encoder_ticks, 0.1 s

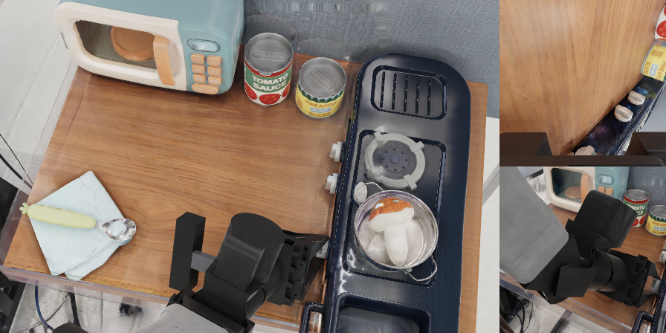R joints -19 74 9 24 3 -101, 260 -144 27, 69 -29 -66, 68 -3 73, 24. Camera -26 -103 822, 44 7 -90, 17 -99 0
1832,2892,2152,2318,2079,896,24

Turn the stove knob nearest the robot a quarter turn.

1830,2885,2149,2314,2068,897,13
